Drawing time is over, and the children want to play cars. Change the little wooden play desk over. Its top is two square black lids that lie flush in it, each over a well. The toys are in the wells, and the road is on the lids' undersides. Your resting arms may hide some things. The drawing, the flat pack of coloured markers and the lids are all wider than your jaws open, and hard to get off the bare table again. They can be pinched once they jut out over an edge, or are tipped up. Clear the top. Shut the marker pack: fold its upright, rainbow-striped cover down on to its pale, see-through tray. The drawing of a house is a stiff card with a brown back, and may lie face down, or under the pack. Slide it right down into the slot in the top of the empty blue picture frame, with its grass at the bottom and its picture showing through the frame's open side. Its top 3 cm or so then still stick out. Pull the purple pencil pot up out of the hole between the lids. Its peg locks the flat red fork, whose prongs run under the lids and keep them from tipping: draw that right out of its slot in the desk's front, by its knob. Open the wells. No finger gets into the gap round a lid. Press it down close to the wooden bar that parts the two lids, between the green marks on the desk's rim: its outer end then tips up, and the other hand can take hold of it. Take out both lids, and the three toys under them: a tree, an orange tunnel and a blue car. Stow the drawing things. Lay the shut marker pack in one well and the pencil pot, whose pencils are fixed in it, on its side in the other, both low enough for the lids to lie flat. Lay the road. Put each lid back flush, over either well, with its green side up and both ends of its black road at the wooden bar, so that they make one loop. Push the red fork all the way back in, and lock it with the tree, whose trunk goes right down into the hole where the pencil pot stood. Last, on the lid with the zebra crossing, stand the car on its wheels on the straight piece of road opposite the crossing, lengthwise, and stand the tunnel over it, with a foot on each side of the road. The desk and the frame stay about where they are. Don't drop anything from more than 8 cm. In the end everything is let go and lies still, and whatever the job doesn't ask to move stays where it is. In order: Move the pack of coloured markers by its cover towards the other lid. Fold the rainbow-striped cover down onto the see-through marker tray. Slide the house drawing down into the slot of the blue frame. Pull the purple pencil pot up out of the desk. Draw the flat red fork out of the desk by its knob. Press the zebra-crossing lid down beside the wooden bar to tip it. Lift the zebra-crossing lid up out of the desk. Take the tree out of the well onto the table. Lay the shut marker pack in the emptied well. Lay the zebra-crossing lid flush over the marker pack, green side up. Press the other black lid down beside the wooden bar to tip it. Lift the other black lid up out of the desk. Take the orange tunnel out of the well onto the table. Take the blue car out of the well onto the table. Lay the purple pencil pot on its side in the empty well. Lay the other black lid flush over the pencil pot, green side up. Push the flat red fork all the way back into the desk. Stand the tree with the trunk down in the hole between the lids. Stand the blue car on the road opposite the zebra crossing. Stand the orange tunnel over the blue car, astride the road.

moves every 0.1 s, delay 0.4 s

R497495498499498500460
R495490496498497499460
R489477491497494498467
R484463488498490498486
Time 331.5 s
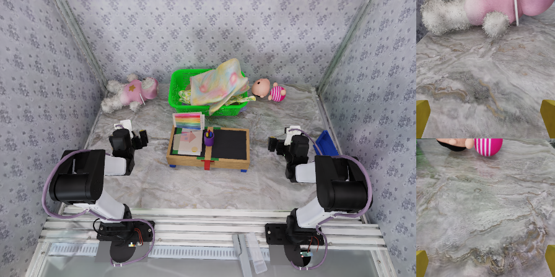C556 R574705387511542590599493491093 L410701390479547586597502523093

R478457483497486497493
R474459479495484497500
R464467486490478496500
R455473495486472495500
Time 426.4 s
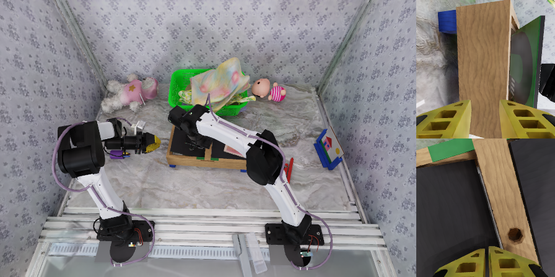C556 R486699375517594531594494468000 L442698375593534514535406500023

R498502501
R498503501
R498502501
R498502501
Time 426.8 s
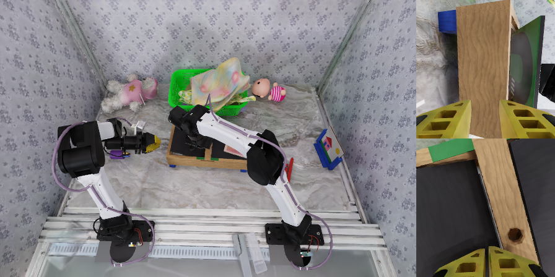C556 R486699375516594531594495468000 L442698375593534514535406500023

R498502501 L504494500
R498502501 L507488499
R499502501 L515475499
R498502501 L521467498500500500500
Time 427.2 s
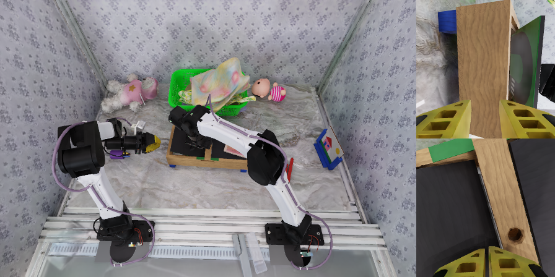C556 R486699375516594531594495468000 L442698375593534514535406500023

R499502501 L529471499
R498502501 L531480500498501500500
R498502501 L524497501496500500500
R498502501 L517508503495499500500
R498502501 L512512503496499501500
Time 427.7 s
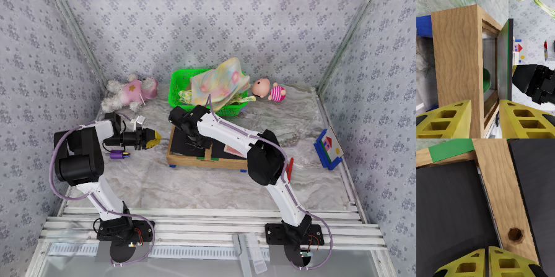C556 R486699375516594532594495468000 L445688375593534515535406497023

R498502501 L510511503
R499502501 L508509502
R499502501 L506508501
R498502501 L505509499
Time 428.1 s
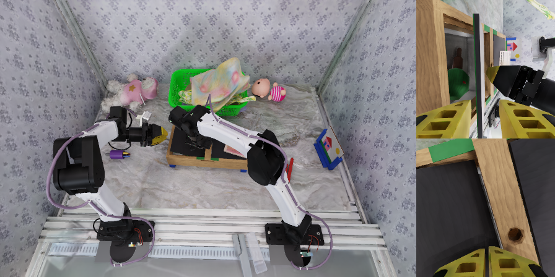C556 R486699375516594532594495468000 L452683375593534514535406498023

R498502501 L505509499
R498502501 L505509498
R499502501 L504507499
R499502501 L502504500
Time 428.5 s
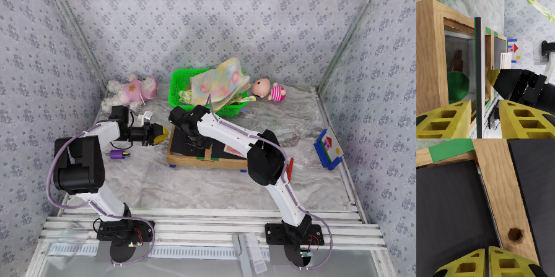C556 R486699375516594532594495468000 L453684376593535514536407499023

R498502501 L501503501
R498502501 L501502500
R499502501 L501502500
R499502501
